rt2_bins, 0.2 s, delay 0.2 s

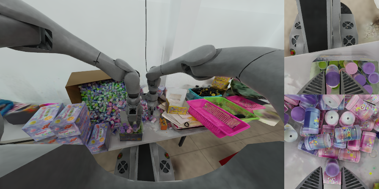R 298 -64 67, 0 0 -100, 82 -57 0, 37. L 117 65 147, 0 0 -100, -1 100 0, 27. Base. Camera -241 24 603, 86 -1 -50, -1 -100 0

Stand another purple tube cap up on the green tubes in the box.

0 128 125 122 126 128 128 175 127 128 124 128 128 128 203 128 128 128
